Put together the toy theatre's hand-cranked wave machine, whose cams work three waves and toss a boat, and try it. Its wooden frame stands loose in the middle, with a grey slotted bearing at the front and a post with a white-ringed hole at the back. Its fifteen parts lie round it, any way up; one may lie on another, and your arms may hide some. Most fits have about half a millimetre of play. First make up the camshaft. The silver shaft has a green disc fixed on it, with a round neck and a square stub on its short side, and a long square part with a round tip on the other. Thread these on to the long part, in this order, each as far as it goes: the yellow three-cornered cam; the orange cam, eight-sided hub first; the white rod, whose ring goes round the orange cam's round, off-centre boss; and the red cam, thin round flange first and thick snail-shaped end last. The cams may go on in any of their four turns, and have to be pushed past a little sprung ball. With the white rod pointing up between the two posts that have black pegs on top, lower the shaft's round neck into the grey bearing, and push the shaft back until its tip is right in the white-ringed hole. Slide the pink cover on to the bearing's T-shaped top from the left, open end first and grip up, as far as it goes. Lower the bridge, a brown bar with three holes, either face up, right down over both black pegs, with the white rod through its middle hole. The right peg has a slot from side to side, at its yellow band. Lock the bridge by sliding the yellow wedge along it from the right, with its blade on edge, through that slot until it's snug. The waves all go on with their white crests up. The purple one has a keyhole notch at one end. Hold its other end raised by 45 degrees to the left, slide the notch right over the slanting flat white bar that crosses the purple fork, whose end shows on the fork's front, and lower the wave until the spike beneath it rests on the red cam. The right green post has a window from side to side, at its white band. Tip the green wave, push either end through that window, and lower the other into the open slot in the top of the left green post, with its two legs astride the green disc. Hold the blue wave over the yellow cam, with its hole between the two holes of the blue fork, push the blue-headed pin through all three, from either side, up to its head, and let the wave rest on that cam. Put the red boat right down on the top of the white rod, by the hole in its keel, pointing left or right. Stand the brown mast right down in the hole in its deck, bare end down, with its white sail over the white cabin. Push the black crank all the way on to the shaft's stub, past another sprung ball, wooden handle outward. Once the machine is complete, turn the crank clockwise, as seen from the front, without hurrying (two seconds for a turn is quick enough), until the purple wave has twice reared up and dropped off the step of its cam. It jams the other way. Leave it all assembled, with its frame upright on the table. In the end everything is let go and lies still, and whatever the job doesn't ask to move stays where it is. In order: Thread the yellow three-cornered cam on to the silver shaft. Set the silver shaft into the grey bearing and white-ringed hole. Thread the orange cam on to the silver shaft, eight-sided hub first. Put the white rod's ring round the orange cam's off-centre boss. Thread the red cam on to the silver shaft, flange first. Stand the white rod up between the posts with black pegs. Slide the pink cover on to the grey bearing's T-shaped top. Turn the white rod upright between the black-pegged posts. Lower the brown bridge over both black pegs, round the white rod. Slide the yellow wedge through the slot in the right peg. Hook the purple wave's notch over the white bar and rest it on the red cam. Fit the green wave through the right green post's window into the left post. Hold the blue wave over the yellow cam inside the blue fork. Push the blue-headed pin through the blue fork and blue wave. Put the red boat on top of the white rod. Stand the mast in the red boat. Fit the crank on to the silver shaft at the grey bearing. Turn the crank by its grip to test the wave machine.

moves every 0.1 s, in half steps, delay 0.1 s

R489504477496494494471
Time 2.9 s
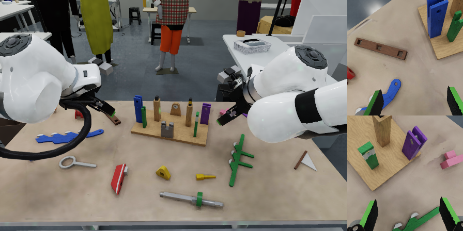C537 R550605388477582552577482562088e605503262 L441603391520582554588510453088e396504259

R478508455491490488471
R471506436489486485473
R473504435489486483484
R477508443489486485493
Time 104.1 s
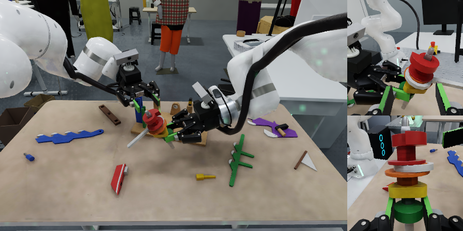C537 R495601359407523473472498596040e592507292 L483585373553514416415502447062e410533329

R508494508491504490490 L487486517500480530500
R513486517481508477490 L487486517500480530500e486464467
R515476521477510471490 L485488517500478530500
R513474517477510471490 L483488517499478528500
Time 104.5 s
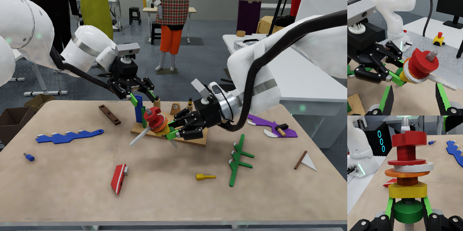C537 R497600362408531474476510597040e593506291 L480584377559528424425483435062e408527323

R513484515477512471490 L485486515499476528500
R513482517479514471490 L485488515499476528500
R513478517479516473490 L487488515499474526500
R513478517479516473490 L485488515497474526500
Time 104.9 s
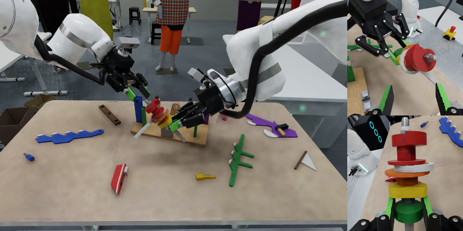C537 R500595366415547477492532595040e597505286 L477582382565543437446467423062e406520316

R515482519481516473490 L485490517497472524500
R515480519481516473490 L485486517497472524500
R515478517481518473490 L485486515497472524500
R515480519481520473490 L485488515497472522500
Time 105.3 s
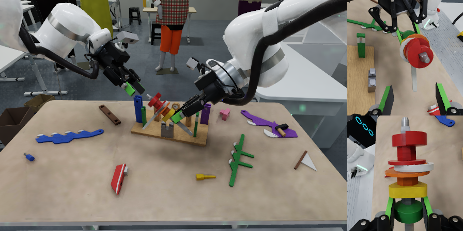C537 R504592370422560479511545589040e599504284 L473580387567554449470458415062e405515309

R515480519483522473490 L487488517497470520500
R515480517483522475490 L485490515497468520500
R515478517485522475490 L485488515497468520500
R515478519485522475490 L485488513497468518500
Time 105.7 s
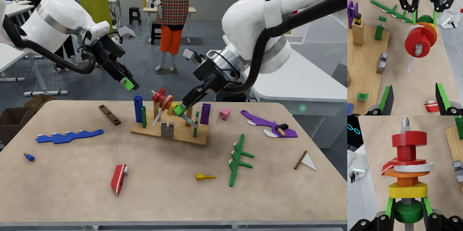C537 R506589374430570483531551580040e599504283 L470579391568563462493454412062e405512303

R515480519485524473490 L485488515497466516500
R515480519487524475490 L485488515497466516500
R513480519489524475490 L485488515497466514500
R513480519487526475490 L487490515497466514500
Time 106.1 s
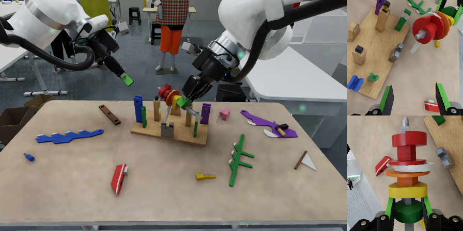C537 R510584378442581487556550566040e599504283 L466577396566572479524453415062e403508294

R515480521489528475490 L485492517497464512500
R515480521491526476490 L485488515497464512500
R515480519491528478490 L485488515497464510500
R513478519491528478490 L483490515498462508500
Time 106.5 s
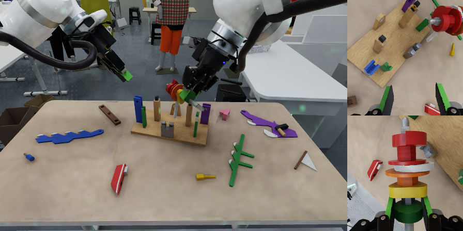C537 R513581381454588491574544550040e598504283 L463576400563577493546455424062e402507289

R515480521493528478490 L485490515498462508500
R513480521493530476490 L485490513498462506500
R513480521495530478490 L494492506500478504500
R513478521497530478490
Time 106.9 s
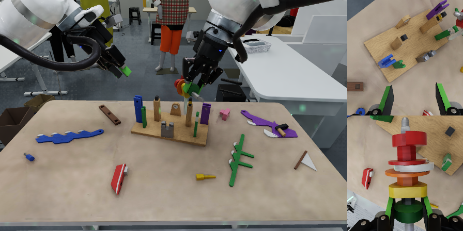C537 R517577386469595495591531527040e596505286 L460574404558581509568459439062e402505283

R515478521499530480490 L502500496
R513478521499530478490
R513480521499532480490
R513480521501532480490
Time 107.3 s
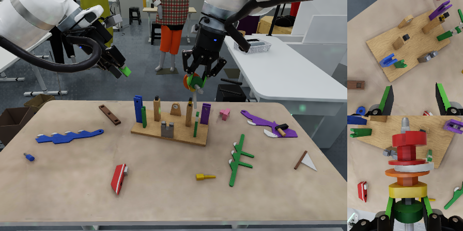C537 R520573389481598499598519508040e594505288 L460574404558581509568459439062e401505282

R515480521503530480490
R515482521503530480490
R513502523503528482490
R513520523505526484490
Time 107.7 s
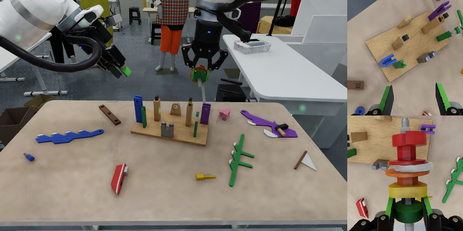C537 R523570394495600504599505485040e591507291 L460574404558581509568458439062e401505282

R505544512503514490490
R498556504
R478550503
R461534510500500504490
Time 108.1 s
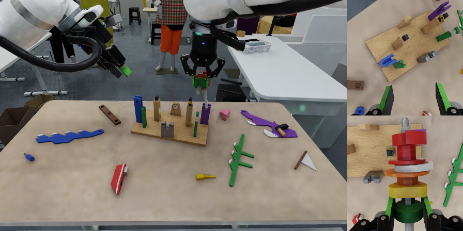C537 R524579396502600505597499477040e588508294 L460574404558581509568458439062e401505282

R447520511498500504490
R451522512496500502490
R453526512
R451526510496500502490
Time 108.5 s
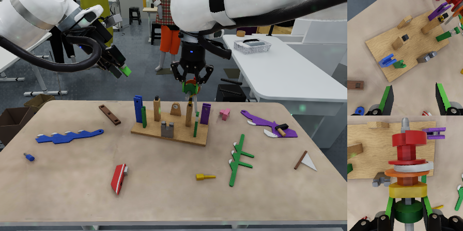C537 R514586398501600503597500477040e583511299 L460574404558581509568458439062e401505282

R453526510496500502490
R455530510496500502490
R460534508496500500490
R460538506496500502490
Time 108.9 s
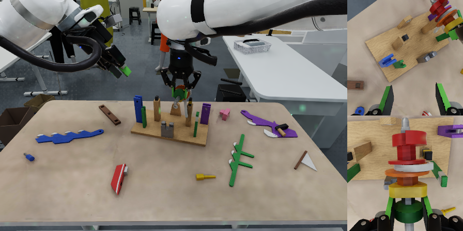C537 R507592400500600500597500477040e578515304 L460574404558581509568458439062e401505282

R470542504496502502490
R474544503
R486526501
R488522499498500502490
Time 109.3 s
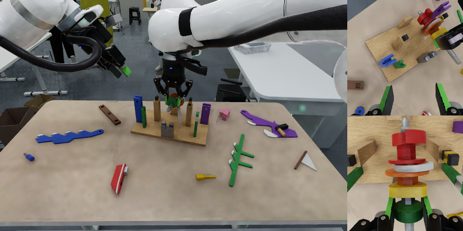C537 R501602400500600497597500477040e573519309 L460574404558581509568458439062e401505282

R490524497
R488532499
R490522501
R496512498498500502490
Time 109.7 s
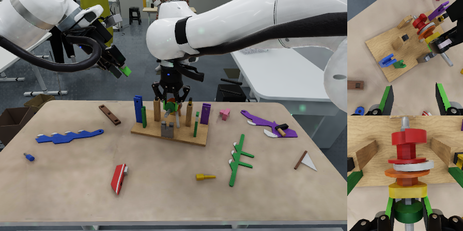C537 R500606400499600496597500477040e572520310 L460574404558581509568458439062e401505282

R498516496
R498522496
R498526498
R498526498
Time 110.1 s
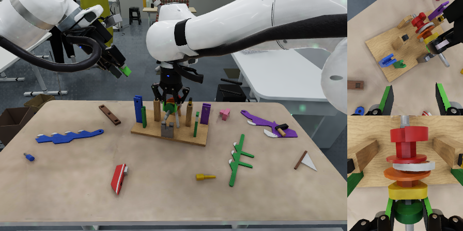C537 R499608400499600496597500476040e572521310 L460574404558581509568458439062e401505282

R498524498
R498518498
R498512498
R498508498
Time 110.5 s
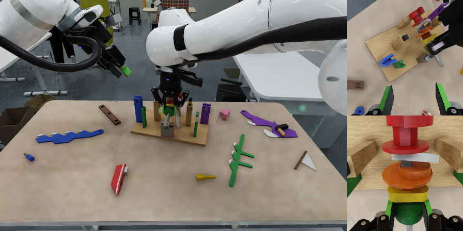C537 R499611400499600496597500476040e572521311 L460574404558581509568458439062e401505282

R498506498
R498506498
R498506498
R498506498
R500504500
R500504500
R500480500
R500458500
R500432498
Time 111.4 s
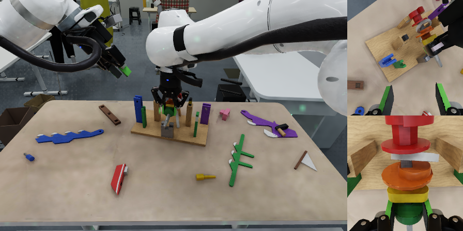C537 R499609400499600495597500477040e572521310 L460574404558581509568458439062e401505282

R502420496
R504426494 L512506505505512490471
R504430496 L524512509507524480471
R504430494 L529518516509528474474
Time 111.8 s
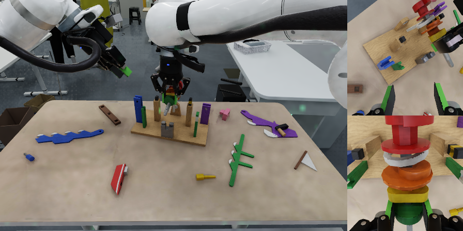C537 R499596399498600495597500477040e573519309 L462574404562578507562457435053e402505283

R506426494 L527516521511526477484
R506426492 L529508516513526475493
R506428492 L529510514513526475500
R506432492 L527514517513524475500
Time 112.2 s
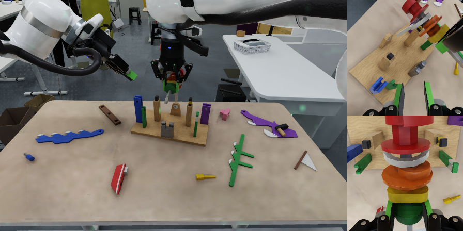C537 R500581398498600495597501477040e574518308 L468578407577563499537454419032e403508292

R506436494 L529514520513522475500
R504460496 L529512518515520475500
R502484500 L527512515515520475500
L529512516517520473500
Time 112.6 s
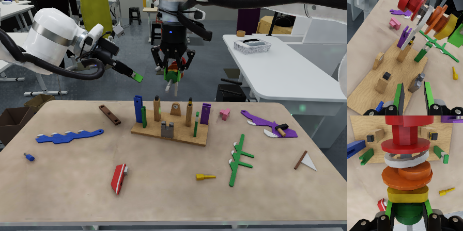C537 R501573397498600495597500477040e574518308 L474580410586551494518458411032e404511301

R500496502 L529512518517520473500
R500490500 L527514517517518473500
R502490500 L529512516517518473500
R502494500 L529512516518516471500
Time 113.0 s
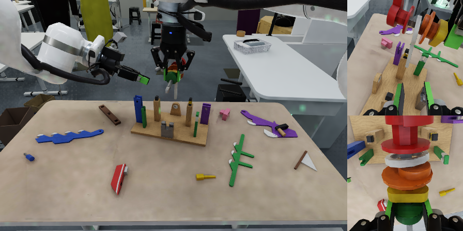C537 R501573397498600495597500477040e574518308 L480583412594532486496470405032e404517311

L527514517518514471500
L527514517520512471500
L527512515520512471500
L529512514518510471500
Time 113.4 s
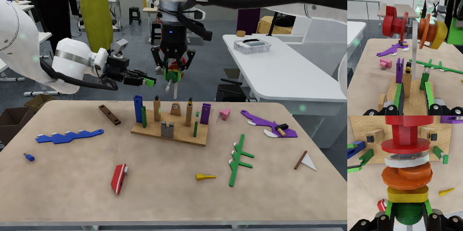C537 R501573397499600495597500476040e574518308 L485586415597516481484484403032e405524320

L525512511515510473500
L518508509511506483500
L516502505506504492500
L516498499504502496500
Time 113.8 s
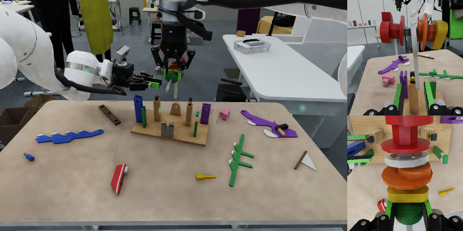C537 R501573397499600495597500476040e574518308 L490588417597503477477496403032e405531327

L518500497
L516504499502500496500
L514504499
L516504499502500496500
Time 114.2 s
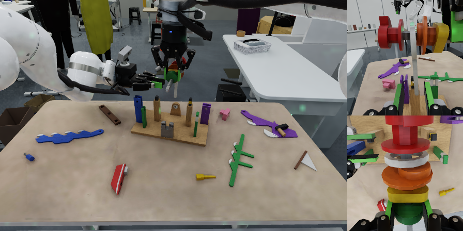C537 R501573397499600495597500476040e574518308 L493587416597500476476499403032e405531328

L510504501
L506504502
L500504502
hold
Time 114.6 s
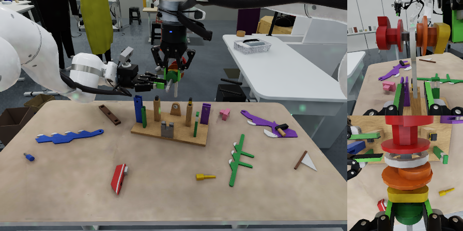C537 R501573397499600495597500476040e574518308 L494587416597500477477500403032e406532328

hold
hold
hold
hold
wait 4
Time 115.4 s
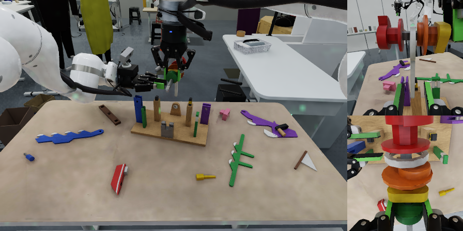C537 R501573397499600495597500476040e574518308 L494588416597500476476500403032e406532328

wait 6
L516498497
L530498492
L540498492
L534496494
L522496495
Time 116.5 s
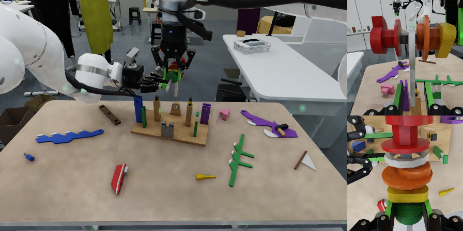C537 R501573397499600495597500476040e574518308 L501588414597500476476500403032e408532328

L518498497
L516498497
L516498497
L514498497
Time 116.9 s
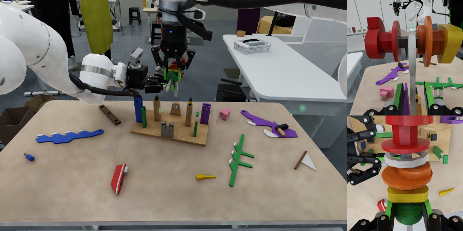C537 R501573397499600495597500476040e574518308 L504587414597500476476500403032e409532328

L512498497
L512498497
L512498499
L508498498
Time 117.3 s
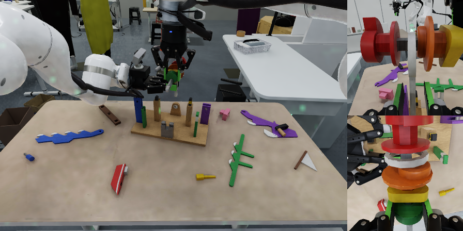C537 R501573397499600495597500476040e574518308 L507588413597500476476500403032e410532327

L504498500
L500498500500500500468
L500498500500500500469
L500498500500500500472
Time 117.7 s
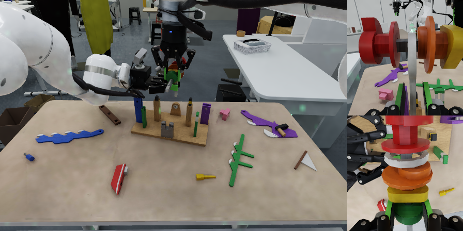C537 R501573397499600495597500476040e574518308 L507587413597500476476500403023e410532327

L500498500500500500482
L500498500500500500492
L500498500500500500492
L500500500500500500492
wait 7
